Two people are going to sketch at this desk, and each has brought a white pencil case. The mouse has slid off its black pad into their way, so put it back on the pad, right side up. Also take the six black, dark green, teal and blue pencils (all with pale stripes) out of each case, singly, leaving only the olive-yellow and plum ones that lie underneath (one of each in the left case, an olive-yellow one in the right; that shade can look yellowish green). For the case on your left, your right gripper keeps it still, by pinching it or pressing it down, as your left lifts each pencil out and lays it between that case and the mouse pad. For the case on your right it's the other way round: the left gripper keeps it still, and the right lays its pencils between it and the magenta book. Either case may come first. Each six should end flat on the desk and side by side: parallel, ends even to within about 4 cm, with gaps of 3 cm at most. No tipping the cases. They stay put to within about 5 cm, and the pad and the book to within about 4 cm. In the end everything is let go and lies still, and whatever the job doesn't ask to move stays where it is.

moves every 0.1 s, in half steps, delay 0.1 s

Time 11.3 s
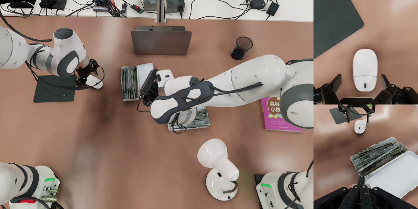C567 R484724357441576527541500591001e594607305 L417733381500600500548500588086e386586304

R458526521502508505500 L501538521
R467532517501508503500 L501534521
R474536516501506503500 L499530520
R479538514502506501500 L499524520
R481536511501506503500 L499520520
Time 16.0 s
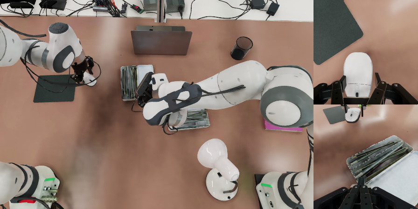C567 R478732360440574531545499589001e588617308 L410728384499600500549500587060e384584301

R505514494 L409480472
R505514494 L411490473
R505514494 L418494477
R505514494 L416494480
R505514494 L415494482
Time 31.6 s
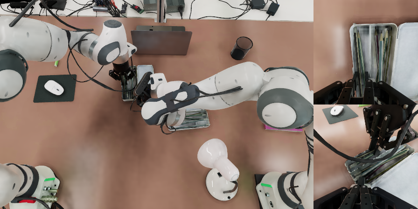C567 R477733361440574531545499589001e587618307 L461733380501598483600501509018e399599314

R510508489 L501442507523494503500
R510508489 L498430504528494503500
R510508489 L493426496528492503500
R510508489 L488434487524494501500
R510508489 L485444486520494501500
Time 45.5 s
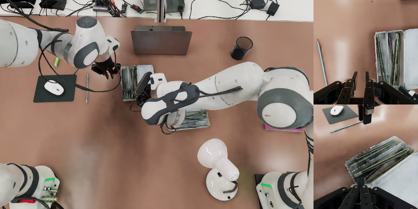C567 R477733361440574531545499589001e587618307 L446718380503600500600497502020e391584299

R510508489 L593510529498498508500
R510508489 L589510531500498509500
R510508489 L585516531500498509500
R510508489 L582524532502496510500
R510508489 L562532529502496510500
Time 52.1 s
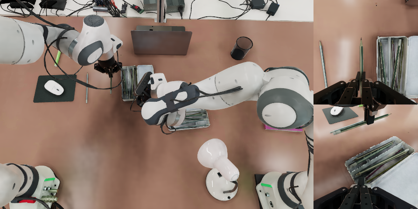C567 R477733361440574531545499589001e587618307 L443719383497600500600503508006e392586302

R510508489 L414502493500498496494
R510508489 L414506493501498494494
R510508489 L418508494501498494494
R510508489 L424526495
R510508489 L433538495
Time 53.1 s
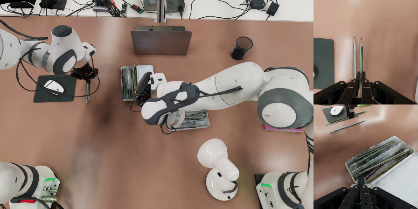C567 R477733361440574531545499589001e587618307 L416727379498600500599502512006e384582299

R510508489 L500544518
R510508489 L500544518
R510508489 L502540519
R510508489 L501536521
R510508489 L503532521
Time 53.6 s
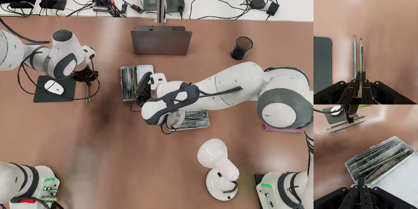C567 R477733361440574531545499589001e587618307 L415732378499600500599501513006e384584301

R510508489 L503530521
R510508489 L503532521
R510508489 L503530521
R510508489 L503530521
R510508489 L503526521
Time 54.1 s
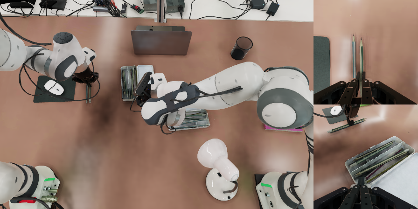C567 R477733361440574531545499589001e587618307 L414734378499600500599501513006e385585303

R510508489 L504522524
R510508489 L504518524
R510508489 L504516524
R510508489 L504516524
R510508489 L504516524
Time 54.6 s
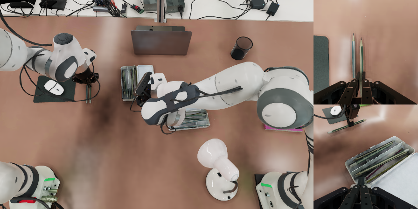C567 R477733361440574531545499589001e587618307 L414736378499600500599501513006e385586304

R510508489 L504516522
R510508489 L504514518
R510508489 L505510512
R510508489 L506504505
R510508489 L505498498
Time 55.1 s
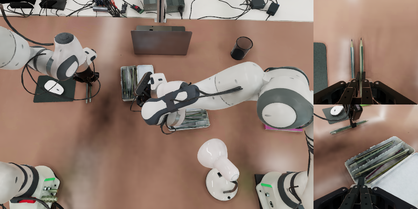C567 R477733361440574531545499589001e587618307 L414738381500600500599500510006e385588307

R510508489 L504494497
R510508489 L500492496
R510508489 L497492496
R510508489 L496494496
R510508489 L496494496
R510508489 L497494496
R510508489 L498492495
R510508489 L498492495
R510508489 L498494495
R510508489 L498494495
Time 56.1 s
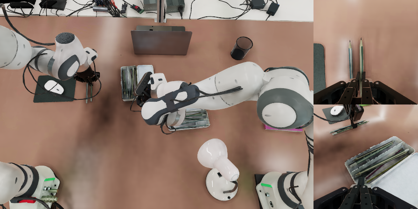C567 R477733361440574531545499589001e587618307 L415738381500600500599500511006e386588307

R510508489 L499496493
R510508489 L497498492
R510508489 L497500492
R510508489 L498500495
R510508489
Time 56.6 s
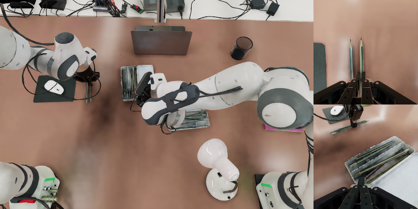C567 R477733361440574531545499589001e587618307 L415738381500600500599500511006e386588306

R510508489
R510508489
R510508489
R510508489 L502480501500498500514
R510508489 L502460501500498500512
R510508489 L517426502500500500512
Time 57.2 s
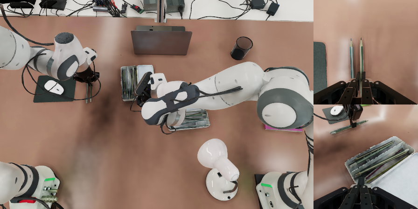C567 R477733361440574531545499589001e587618307 L415737381500600500599500511010e385587305

R510508489 L530398502
R510508489 L557402502500504500500
R510508489 L578418506502506501500
R510508489 L591440510502508501500
R510508489 L571472511
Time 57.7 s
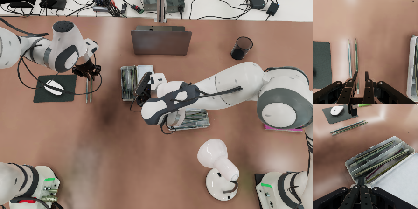C567 R477733361440574531545499589001e587618307 L421721380500600501600500508018e385581297

R510508489 L573492514500500500500
R510508489 L578504519500500500500
R510508489 L591508523502500501500
R510508489 L579514526
R510508489 L585522527501498503500
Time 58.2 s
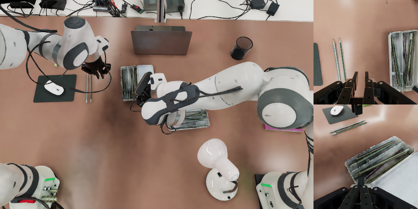C567 R477733361440574531545499589001e587618307 L433716380500600501600500503018e387580295

R510508489 L589526531501500503500
R510508489 L593528533
R510508489 L580528533501500503500
R510508489 L571530533
R510508489 L559534534502500505500
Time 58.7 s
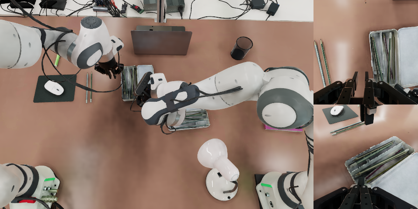C567 R477733361440574531545499589001e587618307 L449716380502600501600498499018e393583298

R510508489 L553534533504498506500
R510508489 L546532532504498506500
R510508489 L541534530503496504500
R510508489 L533534528503496504500
R510508489 L527536527503496504500
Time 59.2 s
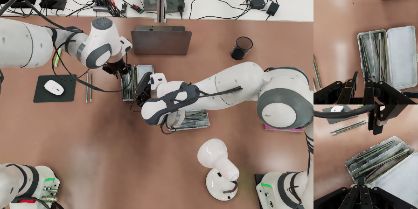C567 R477733361440574531545499589001e587618307 L457718381502600502600498497018e396587301

R510508489 L525536526502496505500
R510508489 L522532527503496504500
R510508489 L521534526503494504500
R510508489 L518536527504494504500
R510508489 L516536526504494504500
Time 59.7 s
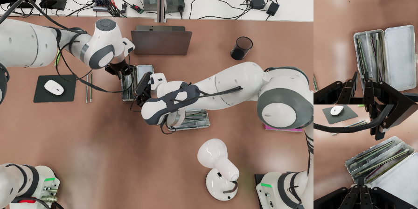C567 R477733361440574531545499589001e587618307 L459720381502600501600498497018e398588303

R510508489 L514532525504496504500
R510508489 L513528527504496504500
R510508489 L512524529505496503500
R510508489 L512524529505494503500
R510508489 L512522526505494503500
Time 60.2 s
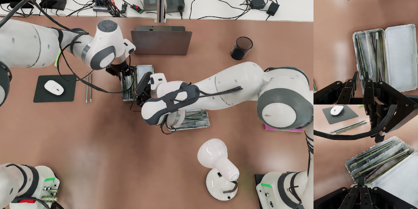C567 R477733361440574531545499589001e587618307 L459722381501600501600499497018e398589304

R510508489 L512522524504496502500
R510508489 L510520516
R510508489 L509512509
R510508489 L504504502
R510508489 L501496498
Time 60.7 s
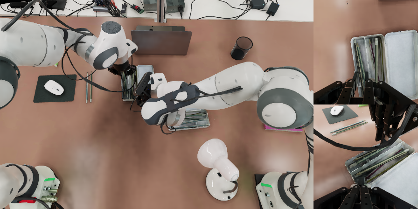C567 R477733361440574531545499589001e587618307 L461725385500600503600500499018e400592307

R510508489 L497490496
R510508489 L496490496
R510508489 L496492496
R510508489 L494492495
R510508489 L494492495
R510508489 L494492495
R510508489 L494494495
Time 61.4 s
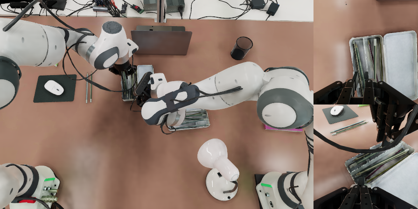C567 R477733361440574531545499589001e587618307 L462725385500600503600500499018e400593307

R510508489 L492496494
R510508489 L493498492
R510508489 L493500492
R510508489 L494500495
R510508489 L497500496
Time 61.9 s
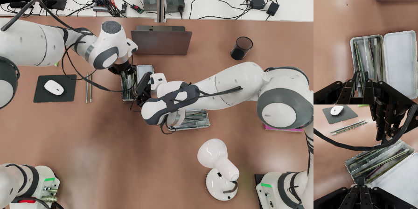C567 R477733361440574531545499589001e587618307 L461725385500600503600500499018e400592306

R510508489
R510508489
R510508489
R510508489 L511504505
R510508489 L520508510
R510508489 L533516519497498501500
R510508489 L547522526
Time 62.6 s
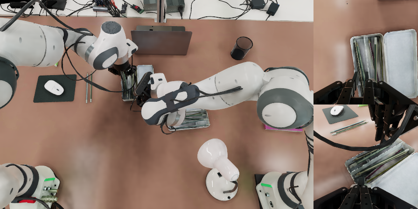C567 R477733361440574531545499589001e587618307 L461724384500600503600500499018e400592306

R510508489 L554528531
R510508489 L558534536496498500500
R510508489 L551538532
R510508489 L545536531
R510508489 L534540526
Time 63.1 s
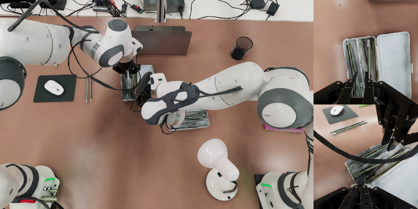C567 R477733361440574531545499589001e587618307 L467725386500600501600500499018e402595309

R510508489 L528544521
R510508489 L523538516
R510508489 L521538515
R510508489 L521538517
R510508489 L521534517
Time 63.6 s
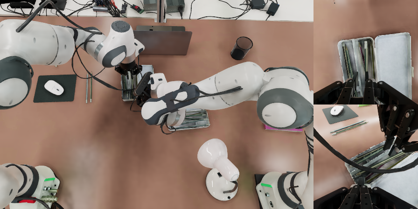C567 R477733361440574531545499589001e587618307 L468729387499600500600501499018e404598311

R510508489 L520536519
R510508489 L521536520
R510508489 L521536520
R510508489 L521536522
R510508489 L521534522
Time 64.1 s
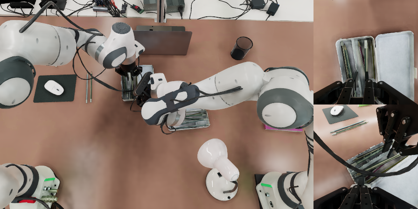C567 R477733361440574531545499589001e587618307 L468731386499600499600501499018e404599312

R510508489 L521530522
R510508489 L521526522
R510508489 L521524522
R510508489 L519524521
R510508489 L515522519
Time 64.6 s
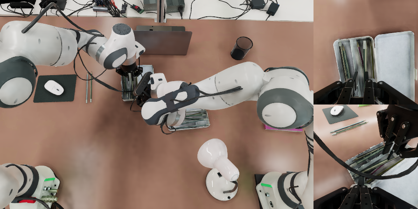C567 R477733361440574531545499589001e587618307 L469733387500600499600500500018e405601313

R510508489 L510518516
R510508489 L504510511
R510508489 L499502506
R510508489 L497494501
R510508489 L496492498
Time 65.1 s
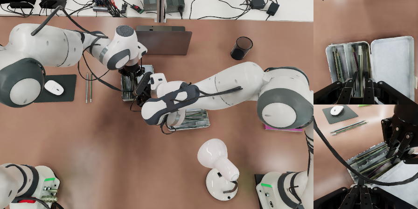C567 R477733361440574531545499589001e587618307 L471736389500600500600500500018e407604314

R510508489 L497492496
R510508489 L496492496
R510508489 L496492496
R510508489 L496492494
R510508489 L496494494
R510508489 L496494494
R510508489 L496494494
R510508489 L495496493
R510508489 L495498493
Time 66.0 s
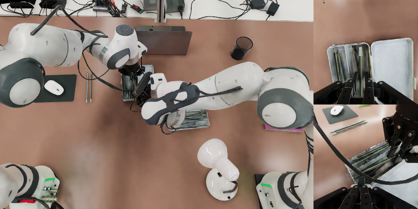C567 R477733361440574531545499589001e587618307 L471736390500600501600500500018e407604314

R510508489 L495500493
R510508489 L496500494
R510508489 L497502496
R510508489 L499500497
R510508489
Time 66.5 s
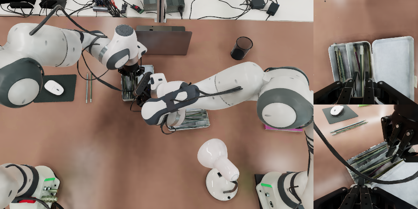C567 R477733361440574531545499589001e587618307 L471735389500600501600500500018e407603314

R510508489
R510508489
R510508489 L500500500500500500482
R510508489 L500500500500500500482
R510508489 L500500500500500500482
R510508489 L500500500500500500494
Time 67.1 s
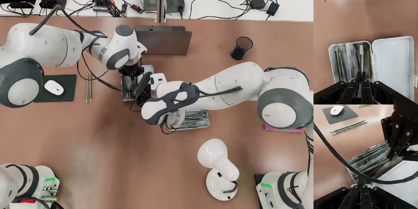C567 R477733361440574531545499589001e587618307 L471735389500600500600500500006e407603314

R510508489 L500488500500500500494
R510508489 L500476500500500500494
R510508489 L500452500
R510508489 L500434500
R510508489 L481412497499498497494
R510508489 L463398493499496497494
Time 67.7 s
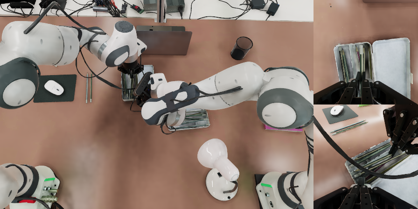C567 R477733361440574531545499589001e587618307 L470729390499600501600501500006e405600312

R510508489 L437422488497494496494
R510508489 L417452483497492496494
R510508489 L407482480496494496494
R510508489 L433502482496496494494
R510508489 L437510486497498492494
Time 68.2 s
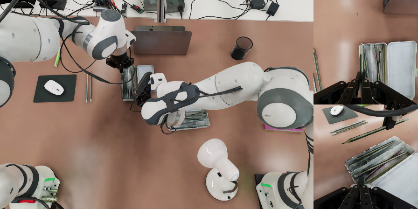C567 R477733361440574531545499589001e587618307 L458717389496600502600504505006e399591306

R510508489 L437510488498500490494
R510508489 L426510492497500492494
R510508489 L442504495499500493494
R510508489 L437502497500500491494
R510508489 L435502496500500491494
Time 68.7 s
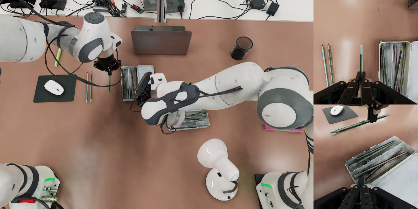C567 R477733361440574531545499589001e587618307 L442719387496600500600504509006e393587303

R510508489 L424506495502500492494
R510508489 L443504498502500492494
R510508489 L445520499502500492494
R510508489 L449534499502500492494
R510508489 L446544500502500492494
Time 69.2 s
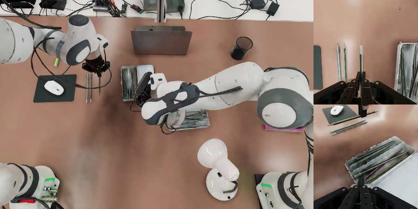C567 R477733361440574531545499589001e587618307 L429722385496600499599504512006e388585301

R510508489 L459538502502502492494
R510508489 L472542506502502492494
R510508489 L488544510501504494494
R510508489 L498546513501504494494
R510508489 L503542517501504494494
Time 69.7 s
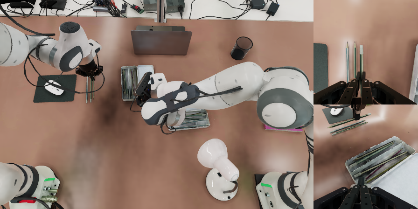C567 R477733361440574531545499589001e587618307 L420727383497600500599503513006e387585302

R510508489 L505544521501504494494
R510508489 L505542521501504494494
R510508489 L505540521501504494494
R510508489 L507534521501506494494
R510508489 L506532523501506494494
